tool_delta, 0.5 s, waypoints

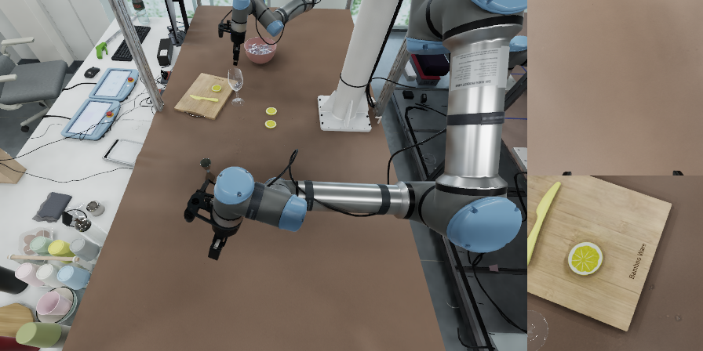R -153 862 1344, -18 98 -1, -3 0 100, 80. L -120 753 286, -21 98 0, 29 6 95, 88. Camera 1015, 0 83 56, 100 0 0

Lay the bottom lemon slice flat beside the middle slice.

R578436595500500500501 L500500500500500500501
